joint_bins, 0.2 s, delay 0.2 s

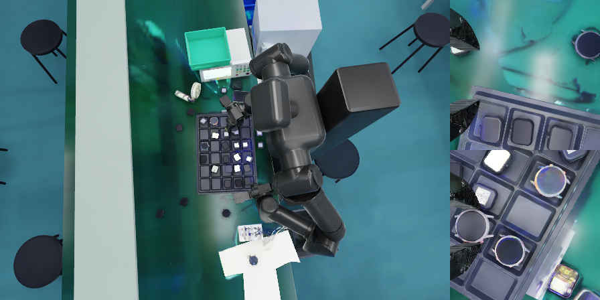R joints 40 -14 15 -127 -89 1 -80, 131 -177 58, 0 0 -100, -93 -37 0, 46. L joints 40 45 -13 -132 95 44 69, 79 221 73, 0 1 -100, 10 -99 -1, 66. Camera 266 296 1483, -4 -24 -97, -99 16 1

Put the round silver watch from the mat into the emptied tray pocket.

121 137 117 134 125 111 126 95 128 128 128 128 128 128 128 160
